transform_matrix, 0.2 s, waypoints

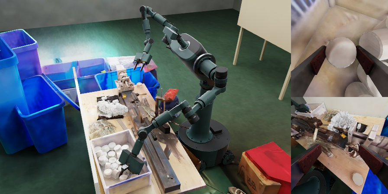R 320 -306 232, 61 49 -62, 49 -85 -20, 66. L 710 580 33, 52 26 -82, 44 -90 -1, 48. Camera 928 1533 1268, -29 -77 -56, -94 35 0
right matrix: 0.628 0.486 0.608 0.320 0.185 -0.852 0.490 -0.306 0.756 -0.195 -0.624 0.232; gripper: 0.066
left matrix: 0.733 0.442 0.517 0.710 0.357 -0.897 0.261 0.580 0.579 -0.007 -0.815 0.033; gripper: 0.048

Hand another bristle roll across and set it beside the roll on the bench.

left matrix: 0.715 0.487 0.502 0.705 0.445 -0.871 0.210 0.579 0.539 0.073 -0.839 0.055; gripper: 0.037
